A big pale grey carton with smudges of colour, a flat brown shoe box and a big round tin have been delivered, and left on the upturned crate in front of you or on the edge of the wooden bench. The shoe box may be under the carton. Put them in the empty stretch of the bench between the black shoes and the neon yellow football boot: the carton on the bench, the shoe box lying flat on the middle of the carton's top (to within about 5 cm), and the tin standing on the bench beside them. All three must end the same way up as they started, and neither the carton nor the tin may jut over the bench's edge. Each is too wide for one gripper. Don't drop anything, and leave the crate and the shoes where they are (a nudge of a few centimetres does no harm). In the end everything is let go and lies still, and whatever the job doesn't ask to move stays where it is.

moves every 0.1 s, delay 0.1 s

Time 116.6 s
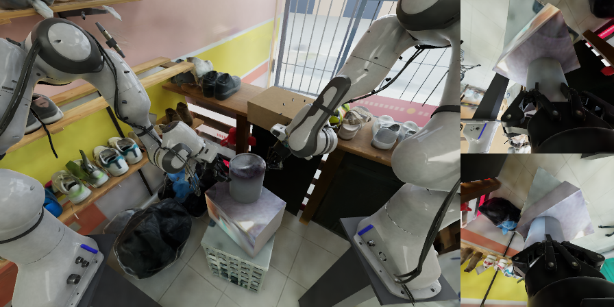C543 R538668403459591502514508401000e614519379 L496670395555583508486500599061e401534371

R496501501 L501500505
R496501501 L501500505
R496501501 L501500505
R496501501 L501500505
R496501501 L501500505
R490500499 L505498504502500499500
R485498496501499502500 L509495503503500498500
R470495494501498504500 L522488505504500495500
R456491492501497507500 L535481507505501493500
R441487490501496509500 L548474509506501490500
R427484487502495511500 L561467511507501487500
R441487490501497509500 L548474509506501490500
R456491492501498507500 L535481507505500493500
R442488490501497509500 L548474509506501490500
R428484487501496511500 L561467511507501488500
R441487489501497509500 L549474509506501490500
R454491492501498507500 L537480507505501492500
R442488490501497509500 L548474509506501490500
R430484488501496510500 L559468511507501488500
R441487489501497509500 L548474509506501490500
R452490491501498507500 L538479508505501492500
R442488490501497509500 L548474509506501490500
R432485488501497510500 L557469510507501488500
R441487489501497509500 L549474509506501490500
R450490491501498507500 L540478508505501492500
R442488490501497509500 L548474509506501490500
R434486488501497510500 L555470510507501489500
R441487489501497509500 L549474509506501490500
R448489491501498508500 L542477508506501491500
R442488490501497509500 L548474509506501490500
R436486489501497510500 L554471510507501489500
R441487489501497509500 L549474509506501490500
R446489490501498508500 L544476508506501491500
R442488490501497509500 L548474509506501490500
R438487489501497509500 L552472510506501489500
R441487489501497509500 L549474509506501490500
R444488490501497508500 L545475509506501491500
R442488490501497509500 L548474509506501490500
R440487489501497509500 L550473509506501490500
R441487489501497509500 L549473509506501490500
R441488489501497509500 L548474509506501490500
R441488489501497509500 L548474509506501490500
R441488489501497509500 L548474509506501490500
R442488489501497509500 L548474509506501490500
R441488489501497509500 L548474509506501490500
R455491492501498507500 L536480507505501492500
R468494494500499505500 L524487505504500495500
R480497495500500503500 L513493503503500497500
R493501497500500501500 L501499501502500499500
R493501497 L502499501
R493501497 L502499501
R493501497 L502499501
R493501497 L502499501
R493501497 L502499501
R493501497 L502499501
R493501497 L502499501
R493501497 L502499501
R493501497 L502499501
R493500497 L502499501
R493501497 L502499501
R493501497 L502499501
R493500497 L502499501
R490500497 L505497502
R488499497500500502500 L508495503503500498500
R483497496500500503500 L513493503503500497500
R478496495500499504500 L517490504504500496500
R473495494500499504500 L522488505504500495500
R468494494500499505500 L526486505504501494500
R464492493500498506500 L530483506505501493500
R459491492501498507500 L535481507505501493500
R454490491501498507500 L539478508505501492500
R449489491501497508500 L543476508506501491500
R445488490501497509500 L547474509506501490500
R441487490501497509500 L550472509506501490500
R438486489501497510500 L554470510507501489500
R434485488501497510500 L557468511507501488500
R430484488501496511500 L561466511507501488500
R426483487501496511500 L564465512508501487500
R452490491501498508500 L540478508506501491500
R478496495500499504500 L516491504503500496500
R488499497500500502500 L508495502503500498500
R498501498500501501500 L499500501502500499500
R498501498
R497501498
R497501498
R497501498
R497501498
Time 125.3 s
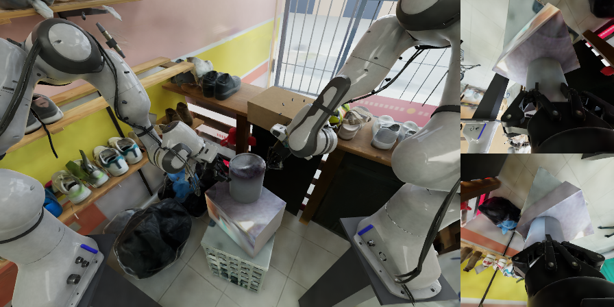C543 R538668403458591502515508401000e614519379 L496670396555583508486500599061e401534371

R497501498
R497501498
R498501498
R498501498
R498501498
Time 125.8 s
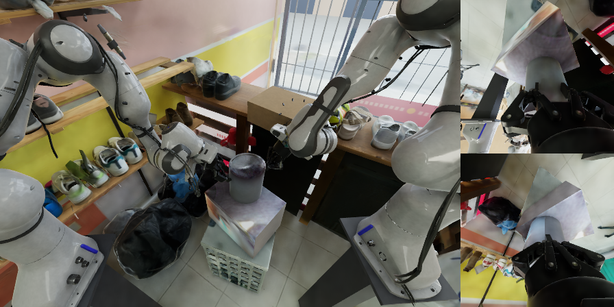C543 R538668403458591502515508401000e614519380 L496670396556582509486499599061e401535371

R498501498
R498501498
R498501498
R493500498 L503497500
R488499497500500502500 L508495500501500499500
R483497496500500503500 L512492501
R478496495500499504500 L516490502501501498500
R473495495500499504500 L521487502501501497500
R469494494500499505500 L525485503502501496500
R464493493500498506500 L530483504502501495500
R459491492501498507500 L534480504503501494500
R454490492501498507500 L538478505503501494500
